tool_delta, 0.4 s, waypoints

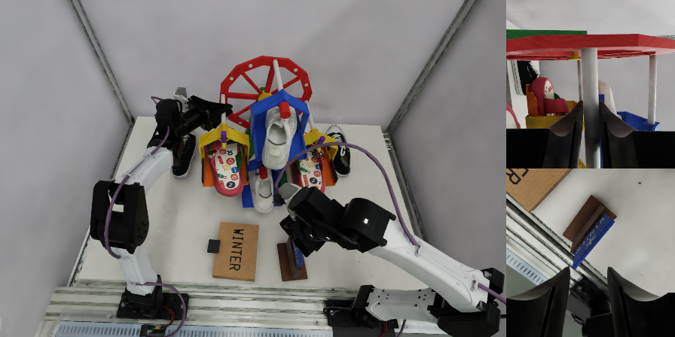R 146 695 263, -29 89 36, 71 -5 70, 39. L -66 612 645, 70 0 71, 3 -100 -3, 14. Camera 931, 2 82 57, 100 -3 0

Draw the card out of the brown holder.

R473497516475516537501 L494471504507496500486
